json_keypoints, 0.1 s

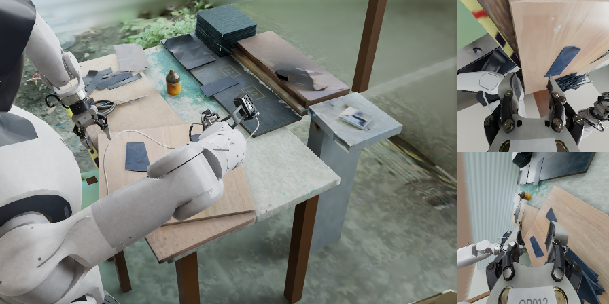R 547 146 174, 37 85 -39, 28 -50 -82, 50. L 277 365 51, 20 -41 -89, 93 -20 30, 57. Camera 25 -836 1035, 38 65 -66, 86 -50 0
{"right": {"points": [503.3, 44.4, 220.6, 537.2, 163.5, 203.3, 557.3, 128.6, 145.5]}, "left": {"points": [253.3, 414.2, 157.2, 313.0, 357.0, 62.2, 241.6, 372.5, 39.0]}}

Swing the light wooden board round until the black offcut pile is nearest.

{"right": {"points": [537.7, 13.2, 199.8, 552.5, 135.0, 175.9, 589.7, 100.9, 127.4]}, "left": {"points": [253.4, 414.6, 157.3, 312.7, 357.2, 62.2, 241.9, 372.8, 39.1]}}
